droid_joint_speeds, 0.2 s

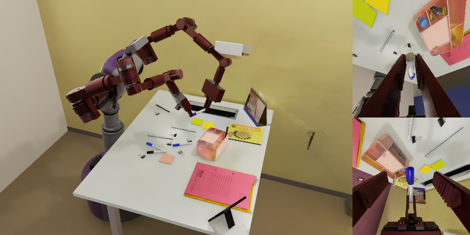R joints 56 87 -16 -93 96 56 -134, 440 30 247, 34 32 -88, -72 70 -3, 71. L joints 124 -90 -105 -58 -4 -72 128, 529 121 241, -22 -28 -93, 72 -69 3, 14. Camera 918 -1470 1279, -29 77 -56, 94 35 0

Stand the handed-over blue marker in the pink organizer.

[-0.07, 0.05, -0.01, 0.10, -0.04, -0.01, -0.02, 0.56, 0.00, 0.00, 0.00, 0.00, 0.00, 0.00, 0.00, 1.00]
